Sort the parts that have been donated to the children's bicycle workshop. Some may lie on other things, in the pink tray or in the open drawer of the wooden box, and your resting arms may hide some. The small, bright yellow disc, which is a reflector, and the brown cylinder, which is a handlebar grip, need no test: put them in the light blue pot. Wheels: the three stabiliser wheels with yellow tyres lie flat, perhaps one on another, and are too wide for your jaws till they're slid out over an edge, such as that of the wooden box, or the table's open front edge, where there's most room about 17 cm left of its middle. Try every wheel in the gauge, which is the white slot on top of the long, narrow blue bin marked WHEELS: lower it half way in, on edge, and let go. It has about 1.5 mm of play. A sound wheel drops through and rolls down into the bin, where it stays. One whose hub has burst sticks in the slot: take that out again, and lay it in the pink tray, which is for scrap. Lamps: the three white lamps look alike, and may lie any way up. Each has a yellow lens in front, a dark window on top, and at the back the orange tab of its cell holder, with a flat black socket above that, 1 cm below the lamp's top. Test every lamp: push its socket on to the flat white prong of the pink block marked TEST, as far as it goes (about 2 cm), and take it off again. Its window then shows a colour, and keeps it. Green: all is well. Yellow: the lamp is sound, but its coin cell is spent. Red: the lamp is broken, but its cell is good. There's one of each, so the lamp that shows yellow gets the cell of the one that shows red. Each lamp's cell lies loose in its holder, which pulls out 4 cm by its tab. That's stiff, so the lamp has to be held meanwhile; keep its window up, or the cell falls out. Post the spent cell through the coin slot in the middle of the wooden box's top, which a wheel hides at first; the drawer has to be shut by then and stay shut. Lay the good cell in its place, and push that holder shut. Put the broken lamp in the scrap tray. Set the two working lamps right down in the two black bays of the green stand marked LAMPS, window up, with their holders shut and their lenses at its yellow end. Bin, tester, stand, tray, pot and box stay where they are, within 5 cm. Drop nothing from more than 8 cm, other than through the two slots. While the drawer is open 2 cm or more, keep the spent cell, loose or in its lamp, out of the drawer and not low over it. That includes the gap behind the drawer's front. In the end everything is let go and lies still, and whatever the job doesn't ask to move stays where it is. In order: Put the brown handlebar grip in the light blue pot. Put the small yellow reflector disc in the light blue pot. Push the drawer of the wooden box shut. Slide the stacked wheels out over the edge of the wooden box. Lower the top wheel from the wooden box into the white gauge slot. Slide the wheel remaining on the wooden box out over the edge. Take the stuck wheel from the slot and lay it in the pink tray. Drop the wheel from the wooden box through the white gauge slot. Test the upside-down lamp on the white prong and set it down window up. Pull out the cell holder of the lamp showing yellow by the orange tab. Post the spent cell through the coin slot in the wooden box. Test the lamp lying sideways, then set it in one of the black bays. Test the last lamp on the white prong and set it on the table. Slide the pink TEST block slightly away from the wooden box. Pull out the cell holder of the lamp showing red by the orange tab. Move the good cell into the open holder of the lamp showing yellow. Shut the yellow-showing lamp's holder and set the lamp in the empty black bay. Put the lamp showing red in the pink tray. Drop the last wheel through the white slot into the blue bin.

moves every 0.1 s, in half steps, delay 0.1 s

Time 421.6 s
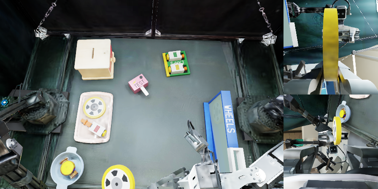C569 R504623242413548492453412488049 L484640232589459519461409487014

R482500506 L505470503501496491490
R485496505 L504476500500498493490
R484494507 L504478500500498493490
R484494507 L506478501501496494490
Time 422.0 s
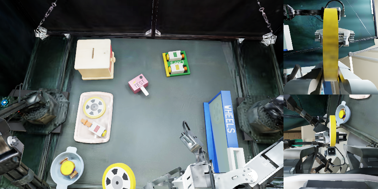C569 R502625241412548492453412487049 L485637233587455520458411485014

R484494507 L504476500500496493490
R484494507 L506476501500496493490
R487492506 L504482500
R491488506 L502486497
